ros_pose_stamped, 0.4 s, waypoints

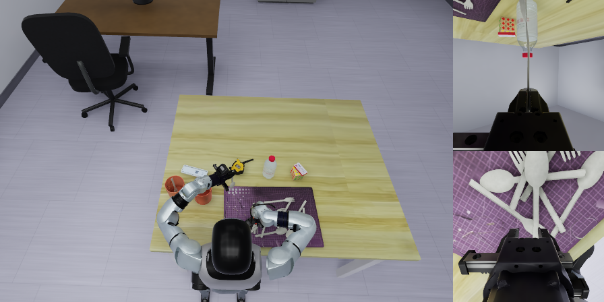R 224 -95 50, 4 0 -100, -75 -66 -3, 27. L 374 22 222, 58 -75 -31, 79 61 0, 1. Camera -184 20 1184, 57 4 -82, 9 -100 1
right_pose: {position: {x: 0.2241, y: -0.0954, z: 0.0504}, orientation: {x: -0.910, y: 0.413, z: -0.018, w: 0.010}}
right_gripper: {position: 0.0271}
left_pose: {position: {x: 0.3740, y: 0.0223, z: 0.2218}, orientation: {x: 0.355, y: 0.728, z: -0.259, w: 0.526}}
left_gripper: {position: 0.0014}

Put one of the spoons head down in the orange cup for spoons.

right_pose: {position: {x: 0.2276, y: -0.1128, z: 0.0520}, orientation: {x: -0.903, y: 0.428, z: -0.037, w: -0.014}}
right_gripper: {position: 0.0282}
left_pose: {position: {x: 0.3740, y: 0.0223, z: 0.2217}, orientation: {x: 0.355, y: 0.729, z: -0.259, w: 0.525}}
left_gripper: {position: 0.0000}
